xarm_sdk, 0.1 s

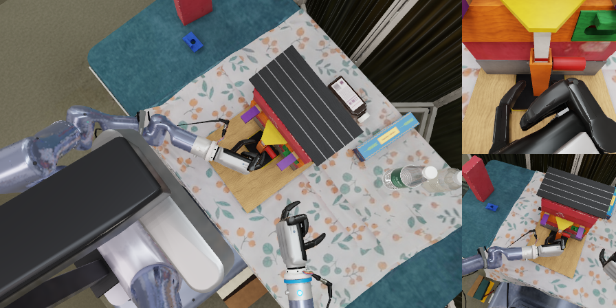R 391 -224 194, 76 -2 -65, 2 100 0, 93, tips -35 39 129, -36 147 138, -33 84 80, -50 84 71, -68 90 65. L 428 13 71, 77 -1 -64, -2 -100 0, 37, tips 46 62 130, 50 120 136, 39 83 80, 54 85 69, 70 91 59. Camera 247 -77 1108, 10 12 -99, 78 -62 0
right.set_servo_cartesian([391.1, -224.1, 193.9, -179.7, 49.2, 179.0])
right.set_gripper_position(799)
right.move_thumb(-34.7, 39.2, 128.8)
right.move_index(-35.8, 147.2, 137.7)
right.move_middle(-33.3, 84.0, 79.7)
right.move_ring(-49.8, 84.2, 71.4)
right.move_little(-67.7, 89.8, 64.7)
left.set_servo_cartesian([427.7, 12.6, 71.1, -179.6, -50.1, -1.2])
left.set_gripper_position(315)
left.move_thumb(46.5, 61.5, 129.8)
left.move_index(50.3, 120.0, 136.4)
left.move_middle(39.4, 83.3, 79.8)
left.move_ring(54.0, 84.8, 68.6)
left.move_little(69.9, 91.3, 59.0)

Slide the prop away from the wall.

right.set_servo_cartesian([391.1, -224.3, 194.1, -179.8, 49.2, 178.9])
right.set_gripper_position(850)
right.move_thumb(-34.8, 40.0, 129.0)
right.move_index(-35.9, 146.4, 137.8)
right.move_middle(-33.2, 84.0, 79.6)
right.move_ring(-49.8, 84.2, 71.3)
left.set_servo_cartesian([434.8, 11.6, 72.3, -180.1, -50.2, -0.9])
left.set_gripper_position(375)
left.move_thumb(46.4, 62.4, 129.7)
left.move_index(50.3, 119.5, 136.2)
